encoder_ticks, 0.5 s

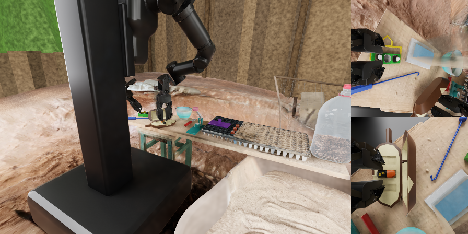R joints -46 -19 85 -89 -101 67 -56, 232 -17 50, 1 1 -100, 82 -58 0, 23. L joints -29 68 -81 -90 34 -5 -19, 309 254 53, 26 -58 -77, -92 -40 -1, 16. Camera -701 -649 447, 82 48 -32, 51 -86 0
1528,1836,3017,1038,905,2812,1414,23,1715,2825,1123,1028,2437,1994,1828,16

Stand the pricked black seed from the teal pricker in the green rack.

1535,1845,3029,1059,937,2802,1445,22,1725,2800,1119,1068,2432,1973,1828,26
